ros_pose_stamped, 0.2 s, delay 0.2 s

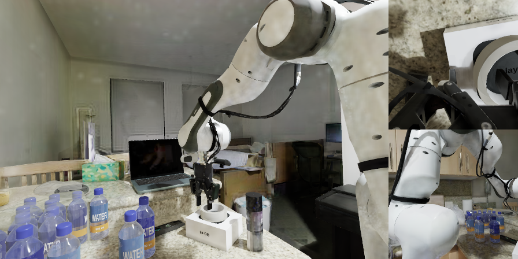R 533 -144 95, 2 0 -100, -100 1 -2, 53. Camera 34 399 386, 71 -71 1, -71 -71 -3
pose: {position: {x: 0.5327, y: -0.1439, z: 0.0950}, orientation: {x: -0.702, y: 0.712, z: -0.006, w: 0.005}}
gripper: {position: 0.0532}

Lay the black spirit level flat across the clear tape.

pose: {position: {x: 0.5752, y: -0.0877, z: 0.1351}, orientation: {x: -0.680, y: 0.733, z: -0.001, w: 0.002}}
gripper: {position: 0.0758}
